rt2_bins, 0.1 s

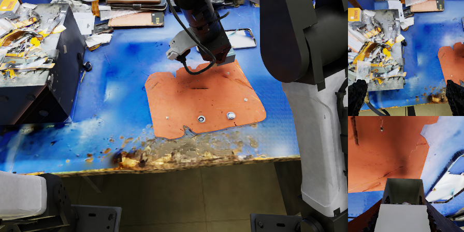R 403 -68 64, 18 -34 -92, 95 30 8, 37. L 275 273 318, 49 -1 -87, 0 -100 1, 94. Camera -82 -3 545, 53 6 -85, 6 -100 -3

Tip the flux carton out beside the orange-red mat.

0 126 127 127 121 126 128 160 128 128 128 128 128 128 0
